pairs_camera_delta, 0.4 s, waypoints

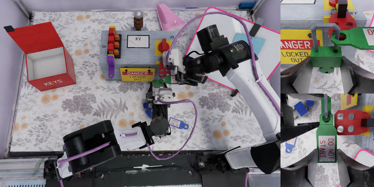R 138 -55 735, -63 20 75, 0 -97 26, 33. L 67 -33 793, -1 -96 27, 100 0 0, 42. Camera 893, 0 -31 -95

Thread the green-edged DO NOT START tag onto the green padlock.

R: position x=-2 y=-3 z=+0 rotation rx=-0.4 ry=-0.8 rz=-0.2 grip=-11 | L: position x=+1 y=-4 z=+2 rotation rx=+0.0 ry=+0.1 rz=+0.2 grip=-11
